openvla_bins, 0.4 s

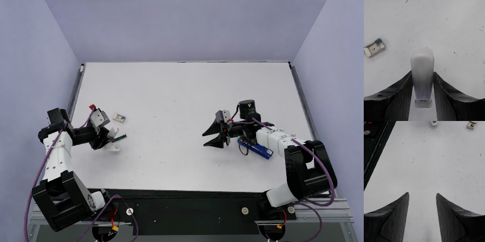R 95 71 916, -98 18 12, -9 -85 52, 43. L -279 56 908, 70 -15 70, 56 73 -40, 28. Camera 951, -1 -51 -86

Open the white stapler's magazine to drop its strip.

128 128 128 128 128 128 117 129 143 149 121 127 124 0
